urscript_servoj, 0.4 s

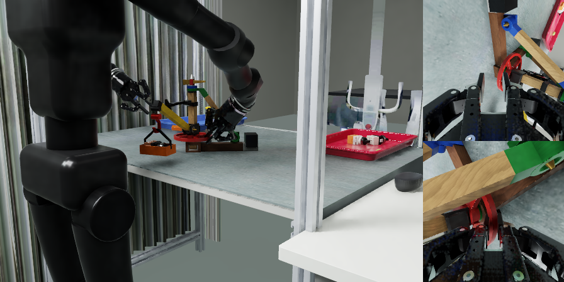R joints -56 -17 86 -47 -34 -7 52, 429 -40 47, -10 70 -71, 10 -70 -71, 14. L joints -38 56 -64 -87 49 12 -32, 401 229 129, 34 -69 -64, 37 -52 77, 28. Camera -503 -952 289, 71 68 -19, 69 -72 -1
servoj([-0.9843, -0.2885, 1.5082, -0.8257, -0.6003, -0.1167, 0.9142]) # right
rq_move(216) # right
servoj([-0.6564, 0.9742, -1.1197, -1.5225, 0.8518, 0.2140, -0.5669]) # left
rq_move(175) # left

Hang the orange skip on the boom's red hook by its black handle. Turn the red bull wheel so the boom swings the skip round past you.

rq_move(232) # right
servoj([-0.6129, 1.1021, -1.0699, -1.5790, 0.9505, 0.2143, -0.5201]) # left
rq_move(174) # left
